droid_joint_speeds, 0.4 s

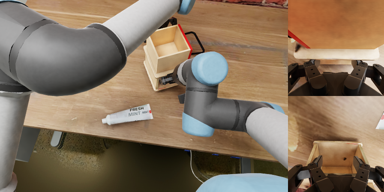R joints -178 -75 129 -169 -79 158, 526 -52 91, 40 20 -89, -45 89 0, 68. L joints -202 -42 60 -86 -115 136, 654 11 93, -48 -25 -84, -45 89 0, 68. Camera 143 -2 745, 41 7 -91, 15 -99 -1

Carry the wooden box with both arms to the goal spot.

[-0.03, -0.04, 0.09, -0.07, -0.06, 0.15, 0.20, -0.10, 0.07, -0.14, 0.12, 0.05, 0.10, 0.20]
